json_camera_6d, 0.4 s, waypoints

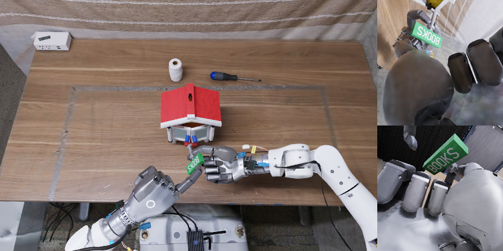R 6 78 827, -90 -28 -34, 44 -63 -64, 6, tips -32 -157 228, -27 -168 227, -14 -149 134, 6 -152 126, 27 -156 120. L -15 129 762, 43 -48 77, 45 -62 -64, 88, tips -55 120 235, -58 220 232, -9 137 133, 10 139 129, 36 142 126. Camera 1037, 0 -43 -90
{"right": {"position": [0.006, 0.078, 0.827], "rotation": [0.041, 0.722, -0.691, 0.442, -0.633, -0.636], "gripper": 0.006, "thumb": [-0.032, -0.157, 0.228], "index": [-0.027, -0.168, 0.227], "middle": [-0.014, -0.149, 0.134], "ring": [0.006, -0.152, 0.126], "little": [0.027, -0.156, 0.120]}, "left": {"position": [-0.015, 0.129, 0.762], "rotation": [-0.784, -0.619, 0.052, 0.450, -0.624, -0.639], "gripper": 0.088, "thumb": [-0.055, 0.120, 0.235], "index": [-0.058, 0.220, 0.232], "middle": [-0.009, 0.137, 0.133], "ring": [0.010, 0.139, 0.129], "little": [0.036, 0.142, 0.126]}}

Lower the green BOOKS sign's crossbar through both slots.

{"right": {"position": [0.007, 0.077, 0.827], "rotation": [0.039, 0.722, -0.690, 0.443, -0.632, -0.636], "gripper": 0.000, "thumb": [-0.032, -0.157, 0.228], "index": [-0.027, -0.168, 0.227], "middle": [-0.014, -0.149, 0.134], "ring": [0.006, -0.152, 0.126], "little": [0.027, -0.156, 0.120]}, "left": {"position": [0.004, 0.103, 0.806], "rotation": [-0.776, -0.629, 0.048, 0.461, -0.618, -0.637], "gripper": 0.090, "thumb": [-0.055, 0.120, 0.235], "index": [-0.058, 0.219, 0.233], "middle": [-0.009, 0.137, 0.132], "ring": [0.010, 0.139, 0.129], "little": [0.036, 0.142, 0.125]}}
